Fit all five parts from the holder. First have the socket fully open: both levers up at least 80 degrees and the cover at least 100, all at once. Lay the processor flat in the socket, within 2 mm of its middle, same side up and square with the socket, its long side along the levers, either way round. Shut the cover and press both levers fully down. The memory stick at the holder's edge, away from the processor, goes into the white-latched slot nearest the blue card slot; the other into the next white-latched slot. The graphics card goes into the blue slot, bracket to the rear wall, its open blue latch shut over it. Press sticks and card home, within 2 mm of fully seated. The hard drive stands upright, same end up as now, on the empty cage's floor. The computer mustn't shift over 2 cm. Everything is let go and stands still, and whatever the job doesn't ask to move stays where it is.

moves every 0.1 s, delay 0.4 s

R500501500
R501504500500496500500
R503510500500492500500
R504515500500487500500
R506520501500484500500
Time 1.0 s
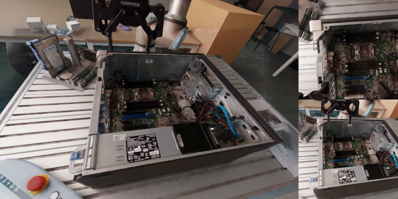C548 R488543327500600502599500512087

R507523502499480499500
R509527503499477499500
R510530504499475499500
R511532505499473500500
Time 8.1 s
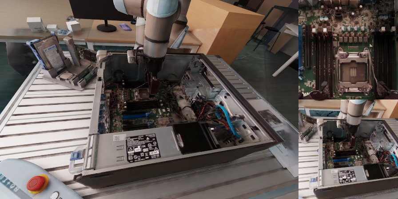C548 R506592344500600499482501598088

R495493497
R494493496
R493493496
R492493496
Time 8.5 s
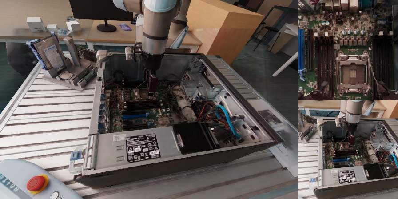C548 R505590343500600499482501598088

R492493496
R492493496
R491493496
R491494496
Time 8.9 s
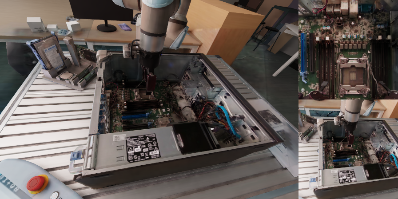C548 R502588343500600499482501598088

R490494495
R494496496
R493496496
R493497496
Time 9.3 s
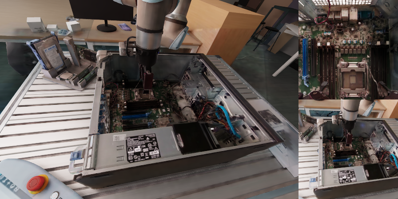C548 R500586342500600499482501598088

R493496496
R494497496
R494497497
R493497496
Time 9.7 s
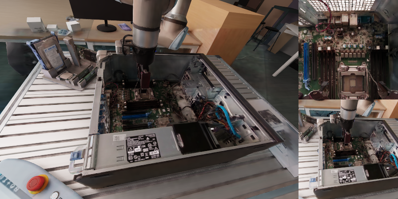C548 R497585342500600499482501598088

R494498497
R495498497
R495499497
R495499497
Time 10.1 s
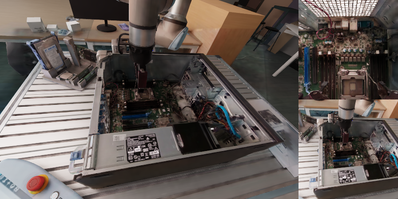C548 R495585341500600499482501598088

R495499497
R496499497
R497499498
R497499498
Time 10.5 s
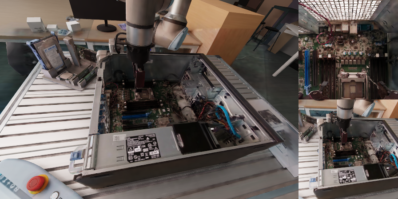C548 R493584341500600499482502598088

R497499498
R497499498
R497499498
R497500498
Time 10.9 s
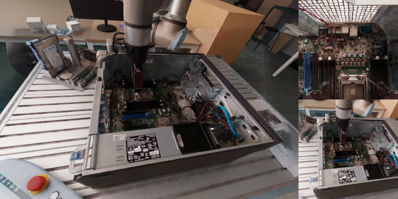C548 R492584341500600499482502598088

R497500498
R497500498
R497500498
R497500498
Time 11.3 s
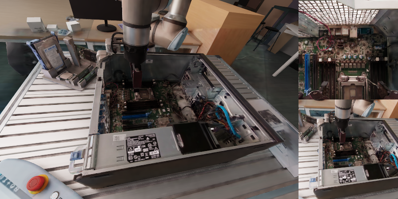C548 R491584341500600498482502598087

R497500498
R498500498
R499499498
hold
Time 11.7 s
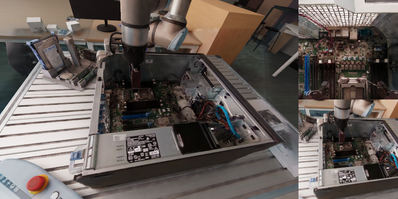C548 R490584341500600498482502598088

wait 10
R500499500
R500499502
R506498503
R511499504
R515499504
R513500503
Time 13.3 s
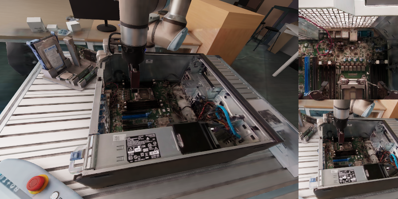C548 R490584340500600498482502598087

R511501500
R509502497
R505503492
R503503488
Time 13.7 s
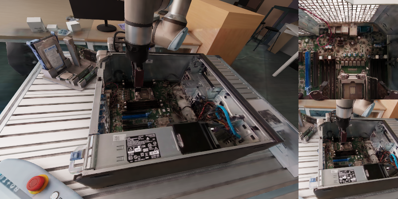C548 R494584341500600498482502598087

R500506486499500500460
R499507485498499500460
R497508486497499499460
R498507488497499499462
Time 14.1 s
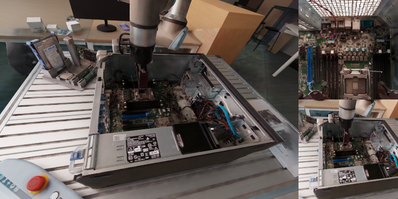C548 R496584339500600498482502598087

R497508490496499499477
R496509493495499499486
R495509494494499499500
R496508495494499499500
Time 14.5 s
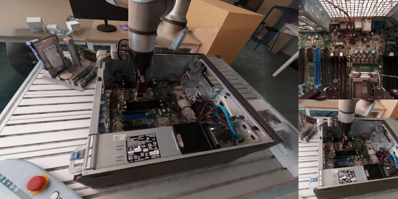C548 R495586334501600495481505598049

R497508495495499499500
R498506497497499499500
R498505498498500499500
R498505499498499499500
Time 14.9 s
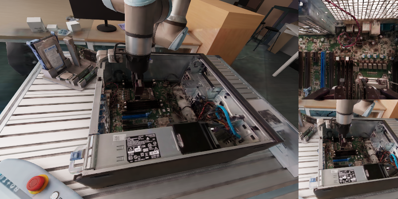C548 R494589331502599488480513597030

R498507499497499499500
R498507498
R499506499498500500500
R499504499
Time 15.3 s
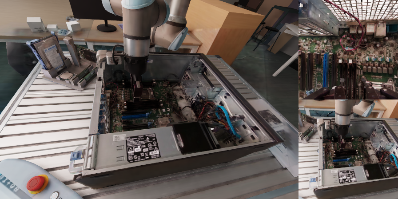C548 R493591329503598483479517596030

R500504501
R500505501
R500505501
R500505501
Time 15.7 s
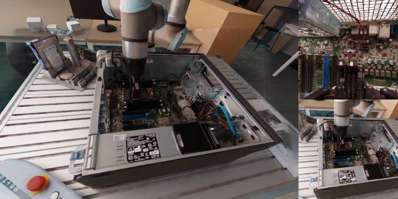C548 R492593328503598480478521595030

R500504501
R500504501
R500504501
R500504501
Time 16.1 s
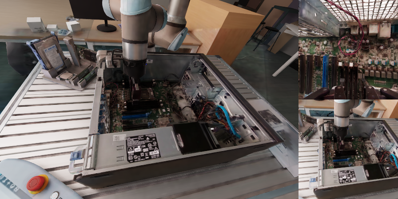C548 R492594328503598479478521595030

R500504501
R500504501
R500504501
R500503501
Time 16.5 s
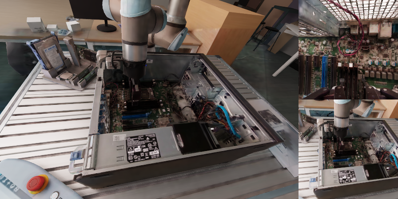C548 R492595328503598479478521595030

R501502500
R501502500
R501502499
R500501498
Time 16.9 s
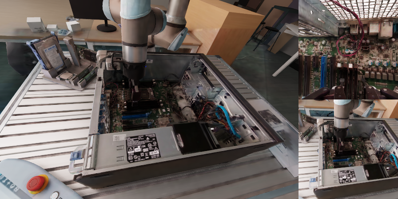C548 R492596328503598479478521595030

hold
hold
hold
hold
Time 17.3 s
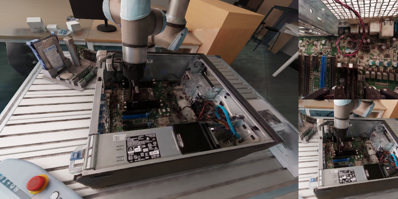C548 R492596328503598479478521595031

hold
hold
hold
R500500498
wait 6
R500498499
R501497498
R501496498
R501495498
R501493498
R501493498
R501492498
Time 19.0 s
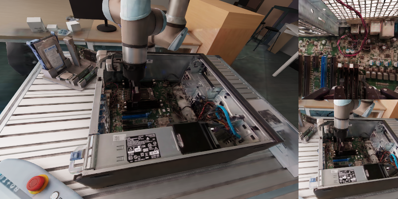C548 R492596328503598480478520596031

R502492498
R502491498
R502491498
R503491498
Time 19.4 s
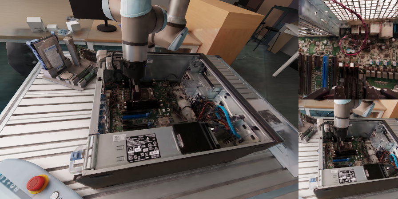C548 R492594328503598480478520596031

R503490498
R504490499
R504489499
R505490499
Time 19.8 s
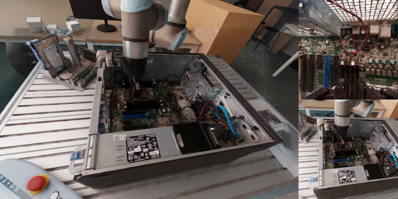C548 R493591328503598480478520596031

R505490499
R505491499
R506491499
R506491499
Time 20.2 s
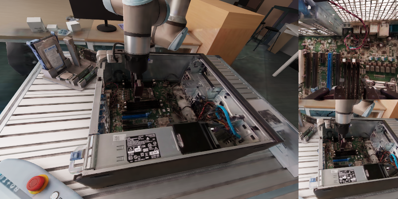C548 R494588328503598480478520596031

R506491499
R507491499
R507491500
R508491500
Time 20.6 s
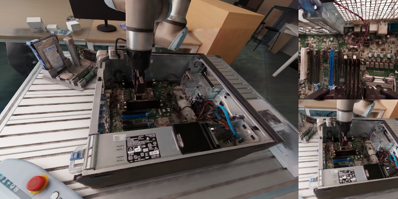C548 R496585328503598480478520596031

R507492500
R508493500
R509493500
R510492500
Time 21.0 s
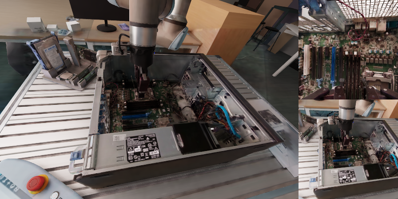C548 R498583329503598480478520596031

R510493500
R510493500
R510494500
R511494501
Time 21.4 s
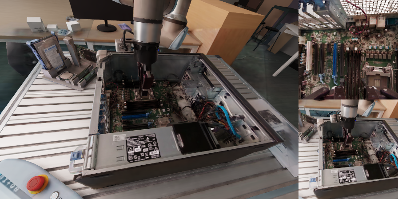C548 R500580329503598480478520596031

R510495500
R507497502
R506498501
R506499502
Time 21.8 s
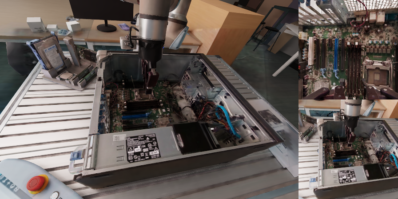C548 R504578330503598480478520595031

R507499502
R506499502
R505500502
R505500502
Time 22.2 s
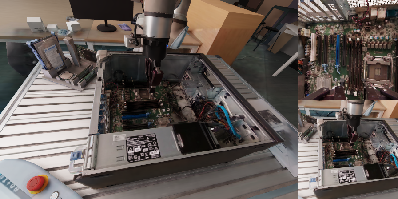C548 R507577330504598479478521595031

R504500501
R504500502
R503500501
R504500501
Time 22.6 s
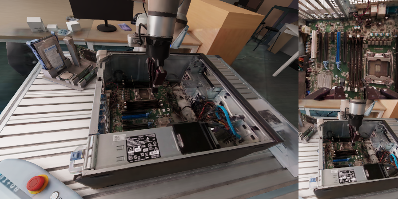C548 R509577330504598479478521595031

R503500501
R503501501
R502501501
R503501501
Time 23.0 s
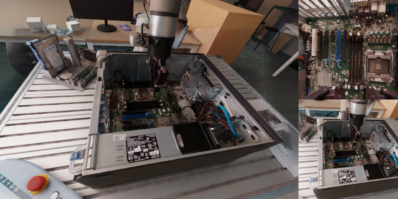C548 R510576330503598479478521595031

R502501502
R503501502
R502501502
R503501502
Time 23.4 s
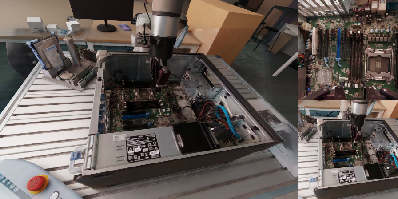C548 R512576330503598479478521595031

R502501502
R503501501
R502501501
R502501501
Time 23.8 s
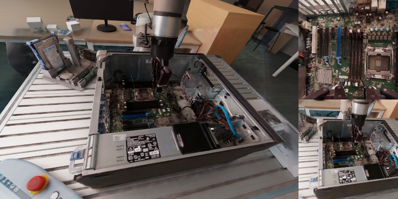C548 R512576331504598479478521595031

hold
hold
hold
hold
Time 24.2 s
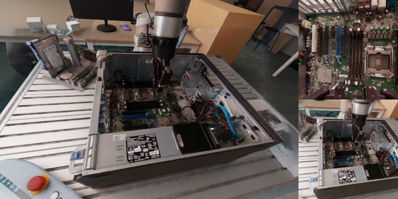C548 R513576331504598479478521595031

R499500503
R498500505
R493501506
R488503506
R488503505
R488504505500500500540
R488505506500500500540
R486507507501500500540
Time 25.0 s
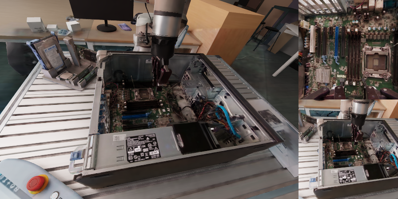C548 R511577333503598480478521595031

R490505505501500500540
R492508503502501500530
R493511504502502500518
R492515504503502500505
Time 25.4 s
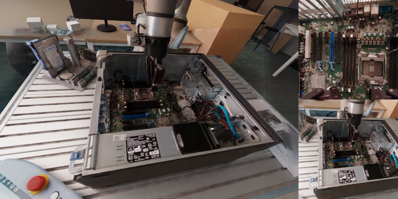C548 R507578335503598480478520595057

R493513504503501500500
R494513503503501500500
R494513504503502500500
R494515504503502500500
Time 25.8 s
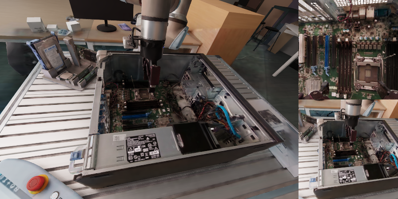C548 R504582336503598482480518596087

R494514504503502500500
R494513504
R495511503502501501500
R496508502
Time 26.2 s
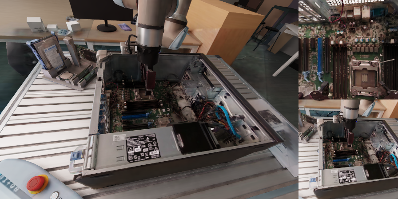C548 R502586337503599485482515597087

R497507502502501500500
R497507501
R497509502502501500500
R498508501
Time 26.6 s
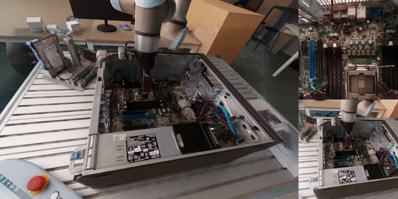C548 R500590339502599488483512598087

R497507502
R498506501501501500500
R498505501
R499504500
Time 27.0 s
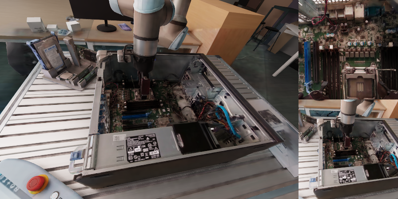C548 R499593339502599490484510598087

R499503499
R500504500
R500505501
R500504501
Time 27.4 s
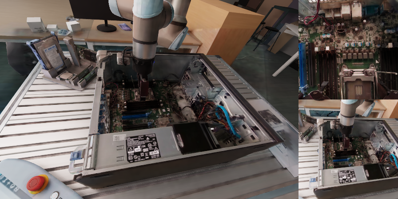C548 R498595340501600491485509598087

R500504500
R500503500
R500503500
R500502500
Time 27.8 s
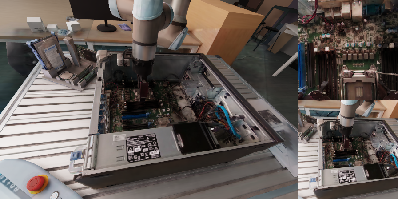C548 R498597340501600491485509598087

R500503500
R500503500
R500503501
R500503500
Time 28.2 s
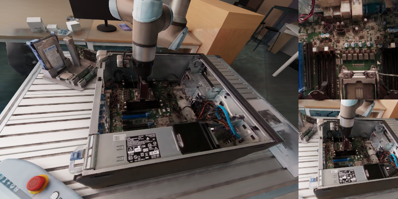C548 R498597339501600491485509598087

R500502500
R500501499
R500500498
R500500497
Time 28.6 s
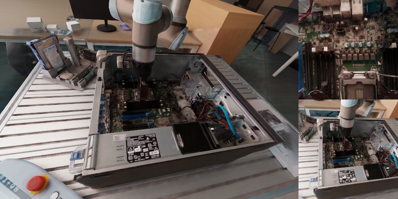C548 R498598339501600491485509598087

R500500498
hold
hold
hold
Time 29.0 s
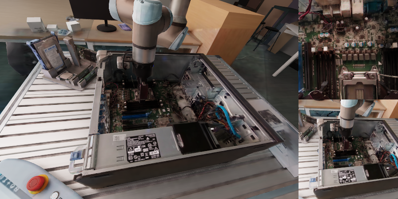C548 R498599339501600491485509598087

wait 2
R500498499
R500497498
R501496498
R501495498
R501494498
R501494498
R502493498
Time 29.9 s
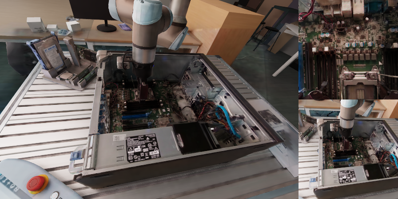C548 R498598339501600492485508599087

R502493498
R503492498
R503492499
R504491499
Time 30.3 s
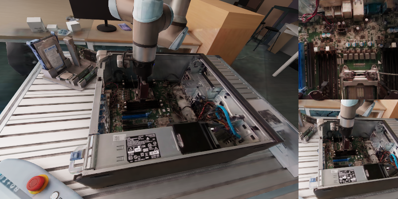C548 R499597339501600492485508599088

R504492499
R504493499
R504493499
R505493499
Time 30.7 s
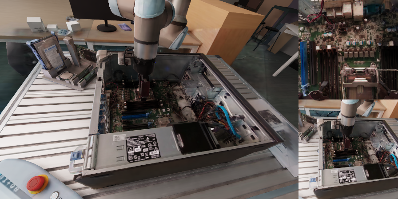C548 R500594339501600492485508599088

R505493499
R506493499
R507493500
R507493500
